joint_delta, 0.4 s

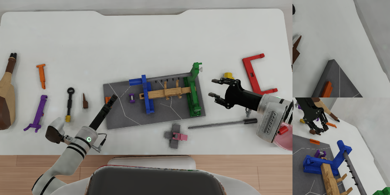R joints -4 84 -103 -76 122 58 -137, 321 -204 178, 46 75 -48, 82 -16 55, 39. L joints 27 -107 132 92 177 -3 -262, 301 134 100, 78 -38 -50, 31 -46 83, 36. Camera 145 3 861, 22 1 -98, -2 -100 -2

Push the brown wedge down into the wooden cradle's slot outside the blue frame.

R500500500500500500500501 L533514482499500506674501
